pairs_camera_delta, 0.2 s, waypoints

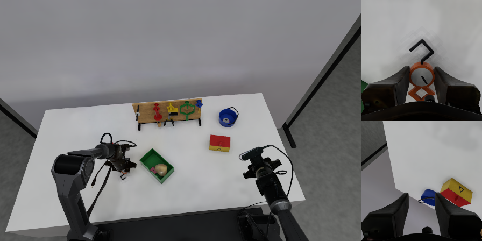R 324 178 868, 24 -8 97, -86 44 25, 39. L -282 248 1057, 2 56 83, -100 -6 6, 34. Camera 1042, -2 -56 -83

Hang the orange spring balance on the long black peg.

R: position x=+0 y=+0 z=+0 grip=+1 | L: position x=+0 y=-15 z=-19 rotation rx=+0.4 ry=+0.2 rz=-0.1 grip=-8
